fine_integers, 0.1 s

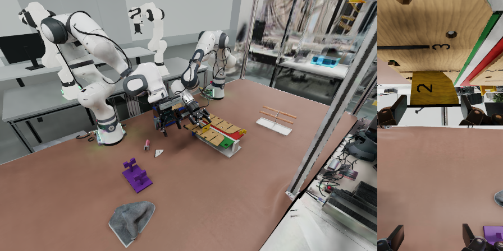R 464 -334 243, 47 4 -88, 9 -100 1, 84. L 426 -57 148, 84 7 -53, -7 100 2, 77. Camera 1050 -716 775, -63 52 -58, 64 77 0
46418,-33433,24290,-30294,-1350,-7632,8436,42635,-5655,14777,-599,21315,607,7660

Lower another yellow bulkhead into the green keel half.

46409,-33433,24285,-30287,-1350,-7629,8497,42735,-6757,13131,-619,21325,662,6513
